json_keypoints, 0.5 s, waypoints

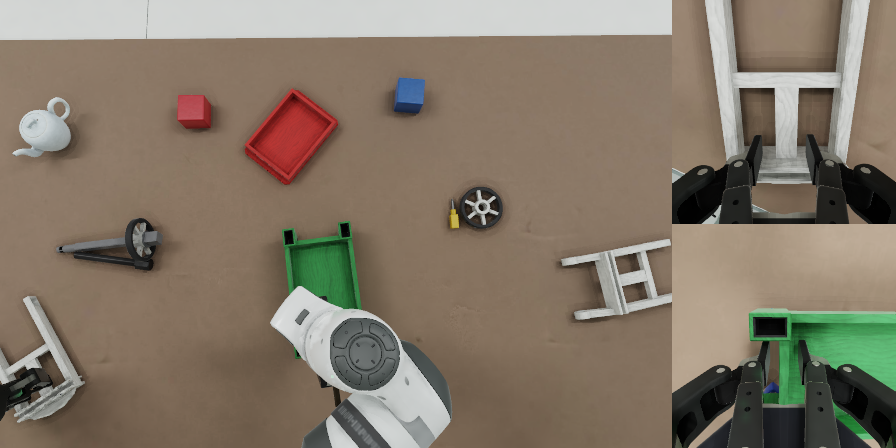R 350 37 81, -9 18 -98, 99 12 -7, 29. L 266 537 42, -3 -1 -100, 54 -84 0, 42. Camera 454 0 873, 12 0 -99, -1 -100 0
{"right": {"points": [361.2, 14.9, 198.4, 325.6, 33.9, 82.7, 374.1, 40.0, 79.2]}, "left": {"points": [269.8, 538.6, 161.6, 282.8, 510.7, 41.5, 249.3, 562.9, 41.8]}}

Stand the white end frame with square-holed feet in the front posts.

{"right": {"points": [364.7, 7.7, 232.7, 329.7, 26.8, 116.9, 378.1, 32.8, 113.6]}, "left": {"points": [274.1, 538.2, 139.7, 284.5, 509.3, 19.6, 251.2, 562.0, 20.2]}}
